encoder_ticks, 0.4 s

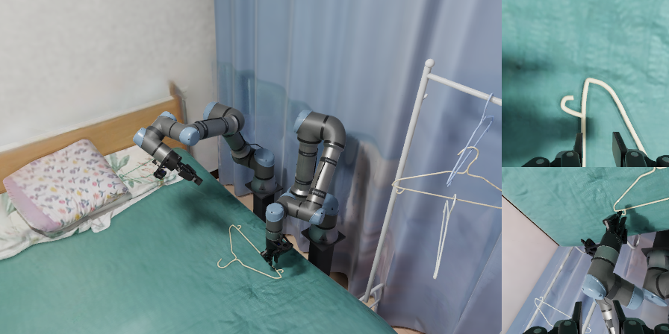R joints -72 -121 -42 -130 144 34, 569 22 478, -46 70 -55, -58 -70 -41, 30. L joints -64 -82 -142 -44 91 -63, 352 275 62, 2 3 -100, 100 -3 2, 30. Camera 1254 1326 1598, -48 -65 -58, -81 59 0
1231,674,1573,574,3684,2432,30,1315,1116,430,1544,3082,1327,30

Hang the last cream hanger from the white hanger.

1231,674,1573,574,3684,2432,30,1305,1120,423,1528,3072,1323,30
